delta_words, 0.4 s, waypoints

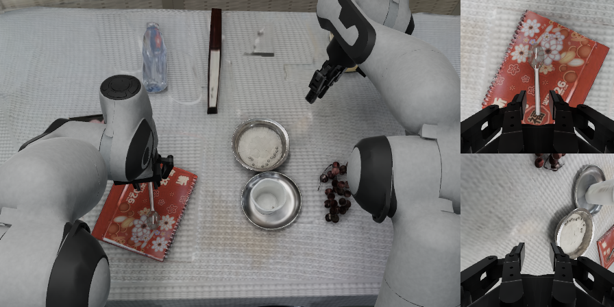R 199 1183 593, -38 84 -38, -60 -54 -59, 33. L -183 1193 381, 1 98 -21, -99 -1 -10, 30. Camera 1285, 0 94 35, 100 0 0

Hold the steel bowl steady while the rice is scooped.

R right 0 tipaway 0 open 1 L right 2 up 18 near 9 tipright 1 open 1
